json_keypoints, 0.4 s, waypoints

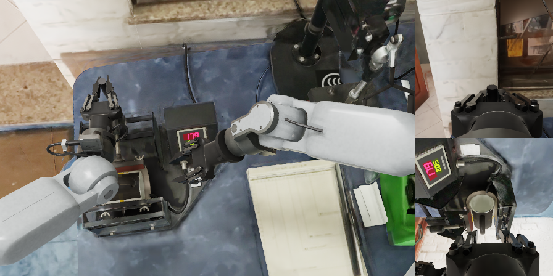R 432 16 262, 7 69 -72, -100 10 -1, 44. L 692 135 278, 96 -12 -24, -13 -99 -1, 20. Camera 166 -3 1172, 34 -8 -94, -22 -97 0
{"right": {"points": [423.1, -67.5, 348.0, 463.5, 12.5, 262.1, 399.9, 18.7, 261.7]}, "left": {"points": [576.7, 150.2, 306.9, 689.6, 115.5, 277.9, 694.8, 155.3, 278.3]}}

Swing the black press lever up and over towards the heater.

{"right": {"points": [423.3, -67.4, 348.2, 464.2, 12.5, 262.3, 399.4, 18.8, 261.9]}, "left": {"points": [507.5, 158.2, 268.5, 625.2, 133.4, 262.4, 627.7, 153.3, 262.4]}}
